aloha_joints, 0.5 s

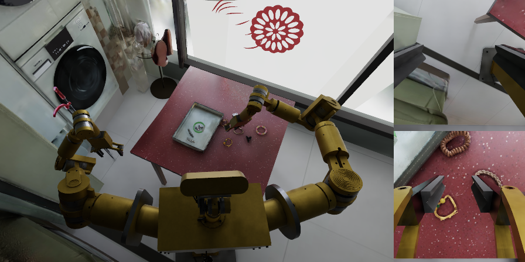R joints -17 65 25 -83 60 94 52, 495 -178 63, 26 12 -96, 25 -97 -5, 41. L joints 35 49 -63 -113 -77 135 -69, 346 485 91, -2 -1 -100, 1 -100 1, 91. Camera -160 41 1217, 49 -1 -87, -4 -100 -1
[0.603, 0.863, -1.104, -1.973, -1.346, 2.363, -1.203, 1.00, -0.293, 1.136, 0.435, -1.455, 1.053, 1.640, 0.903, 0.45]

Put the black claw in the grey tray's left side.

[0.603, 0.863, -1.104, -1.973, -1.346, 2.363, -1.203, 1.00, -0.307, 0.893, 0.422, -1.683, 1.169, 1.718, 0.980, 0.47]
